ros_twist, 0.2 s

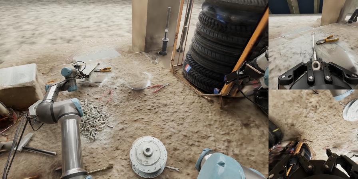R 378 -477 417, 48 0 -88, 0 100 0, 88. L 1065 424 24, 70 -28 -66, -36 -93 1, 32. Camera -142 69 855, 76 -7 -65, -9 -100 0

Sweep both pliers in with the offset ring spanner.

right_twist: {linear: {x: 0.010, y: 0.005, z: -0.008}, angular: {x: 0.01, y: 0.01, z: -0.03}}
right_gripper: {position: 0.088}
left_twist: {linear: {x: -0.036, y: -0.072, z: 0.000}, angular: {x: 0.04, y: 0.01, z: -0.48}}
left_gripper: {position: 0.000}
